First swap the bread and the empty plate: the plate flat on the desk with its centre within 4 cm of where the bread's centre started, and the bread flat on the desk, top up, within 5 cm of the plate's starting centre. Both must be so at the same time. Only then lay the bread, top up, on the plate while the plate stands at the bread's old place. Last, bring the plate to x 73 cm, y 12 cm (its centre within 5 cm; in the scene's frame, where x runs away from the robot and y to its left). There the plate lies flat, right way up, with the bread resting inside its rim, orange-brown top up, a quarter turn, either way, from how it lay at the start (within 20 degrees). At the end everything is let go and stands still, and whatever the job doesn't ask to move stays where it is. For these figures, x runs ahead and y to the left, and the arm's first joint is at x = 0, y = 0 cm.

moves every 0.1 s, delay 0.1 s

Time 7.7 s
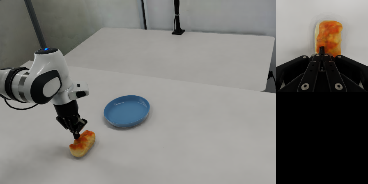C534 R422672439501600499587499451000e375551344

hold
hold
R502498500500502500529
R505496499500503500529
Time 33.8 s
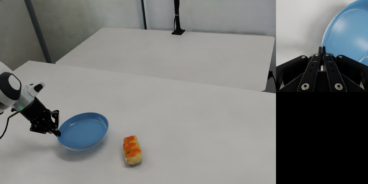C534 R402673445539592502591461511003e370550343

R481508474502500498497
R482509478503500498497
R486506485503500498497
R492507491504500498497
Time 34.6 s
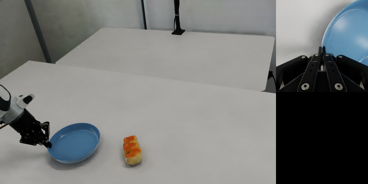C534 R395678436539592502591461510003e368550338

R500511501503499498497
R500512501503500499497
R500510501503500499532
R501507502502500499532
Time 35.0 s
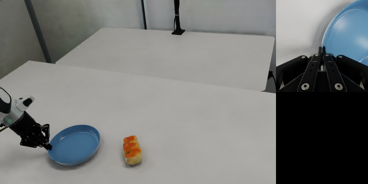C534 R395680436540592502591460510003e368550339

R502505502502499498531
R502504502503499498517
R502503502503500499500
R501504502
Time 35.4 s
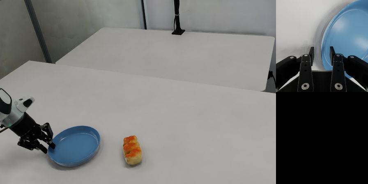C534 R395680436540592502591460510035e368550340

R501504501
R501503500
hold
hold
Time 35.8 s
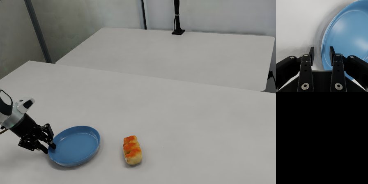C534 R395682436540591504591459509034e368550340

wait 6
R495487500
R490476499
R494456496499500501500
R500441491498500503500
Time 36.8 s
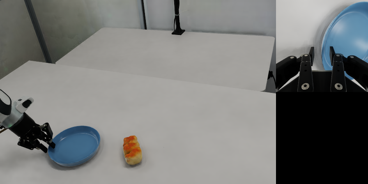C534 R394678437540591506591459508034e368550337

R516449489497499505512
R529464487497499507512
R539482485497499508511
R533494486496500508500
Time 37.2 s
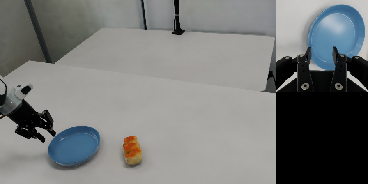C534 R400666436538592506592462508046e367550328

R533499487496500508507
R533500490497499509507
R538499493498498510507
R531498496499498509500
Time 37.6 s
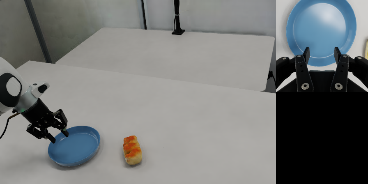C534 R412666432533594503594467508053e369550327

R533498498499499509508
R535499499499499509508
R540500500499498509507
R533501502499498508500
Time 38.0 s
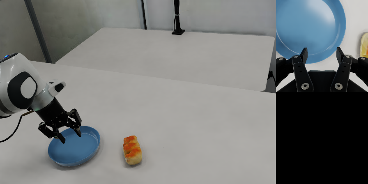C534 R425664429526596502596474508061e371550327

R535502502499498508507
R537502502499498509507
R542501502499498510507
R536501502499499508500
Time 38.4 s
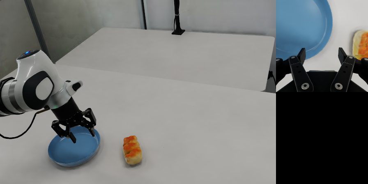C534 R436665427520598502598480508068e374550330

R537501502499499508507
R538501502499498508507
R542501500498498509507
R535501500498498508500
